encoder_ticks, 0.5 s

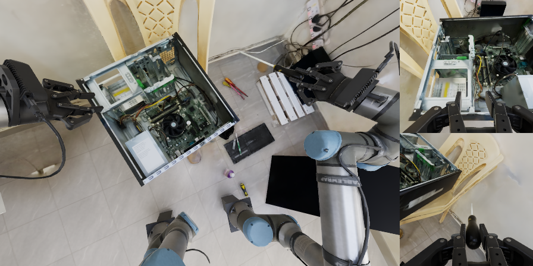R joints -105 -87 -93 -41 127 294, 586 -355 777, 74 44 -50, 67 -53 52, 27. L joints -57 -102 -62 -112 52 102, 616 268 725, 25 -59 -77, -92 -39 0, 44. Camera 409 47 1180, 13 -14 -98, -20 -97 12
853,1055,986,1583,3496,5395,27,1395,888,1340,769,2636,3204,44

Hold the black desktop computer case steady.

820,865,1045,1556,3544,5432,0,1395,887,1339,771,2637,3204,44
